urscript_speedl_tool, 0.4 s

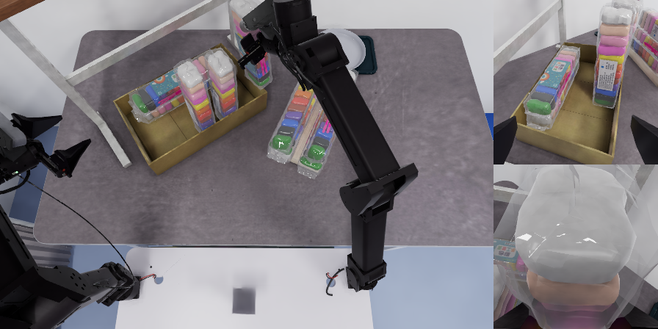R 7 542 522, -48 52 70, 76 -16 64, 40. L -381 570 289, 57 40 72, 78 0 -62, 88. Camera 868, -1 94 35, 100 1 0

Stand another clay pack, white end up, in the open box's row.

speedl(in_tool([-0.008, 0.000, 0.022, 0.01, 0.01, 0.29]), a=5) # right
rq_move(255) # right
speedl(in_tool([0.000, 0.000, 0.000, 0.00, 0.00, 0.00]), a=5) # left
rq_move(0) # left
